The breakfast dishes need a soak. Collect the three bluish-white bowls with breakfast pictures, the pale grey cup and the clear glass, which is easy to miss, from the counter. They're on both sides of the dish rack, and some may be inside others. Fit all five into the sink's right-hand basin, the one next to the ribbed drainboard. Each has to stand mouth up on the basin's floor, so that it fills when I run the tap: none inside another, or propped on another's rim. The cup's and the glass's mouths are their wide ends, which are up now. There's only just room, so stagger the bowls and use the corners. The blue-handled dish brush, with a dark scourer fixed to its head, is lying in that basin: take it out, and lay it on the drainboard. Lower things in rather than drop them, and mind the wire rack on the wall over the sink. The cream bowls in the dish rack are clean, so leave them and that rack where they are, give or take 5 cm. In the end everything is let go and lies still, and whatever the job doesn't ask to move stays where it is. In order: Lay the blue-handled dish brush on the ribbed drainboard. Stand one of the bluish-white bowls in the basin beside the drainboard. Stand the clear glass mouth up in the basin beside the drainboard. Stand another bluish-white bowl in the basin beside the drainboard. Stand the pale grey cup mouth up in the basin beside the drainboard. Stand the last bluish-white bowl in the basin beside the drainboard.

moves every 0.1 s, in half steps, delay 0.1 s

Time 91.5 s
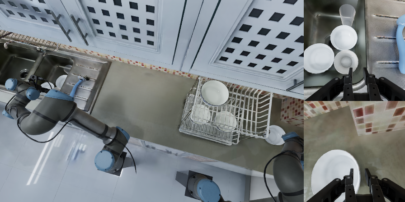C569 R736801301496588547592522468032 L300806391522594528596485476030

R497512505500500502468
R499506504500500502468
R498502502500500500469
R500502502500500500485
R500502502500500500494
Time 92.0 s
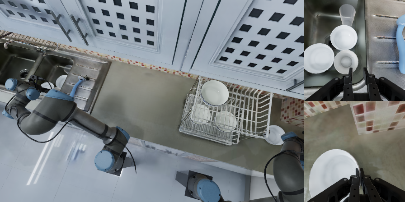C569 R736802302495588547592522468006 L300806391522594528596485476030

R498502502500500500494
R498474500500500500494
R498448500
R500428500
R502428502
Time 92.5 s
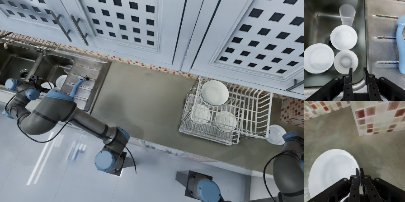C569 R735796302495588547592522468006 L300806391522594528596485476030

R502454502
R502478502
R502496502
R502496502
hold
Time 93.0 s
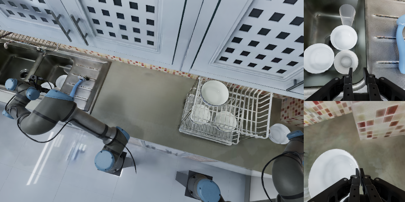C569 R736790302495588547592522468006 L300806391522594528596485476030

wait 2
R479484488500492500494
R460466476500486500494
R431444458500476500494
R419436450500472500494
R408428447500468500494
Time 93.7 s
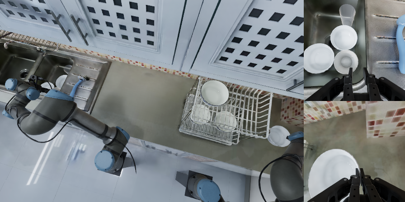C569 R725782296489588546596522480006 L300806391522594528596485476030

R410428446500470500494
R410428446500470500494
R410430446500468498494
R408428447500468498494
R410428446500468500494
